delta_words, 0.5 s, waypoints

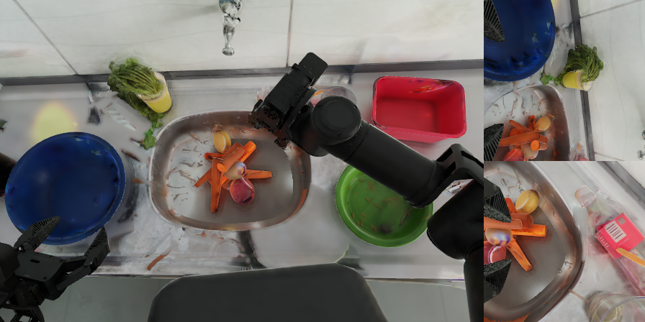R 21 750 340, -11 98 15, 77 18 -61, 49. L -347 658 126, 18 56 81, 98 -1 -21, 95. Camera 958, -5 94 34, 100 5 0

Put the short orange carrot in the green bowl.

R left 70 down 52 near 3 tipnear 3 cw 3 close 1
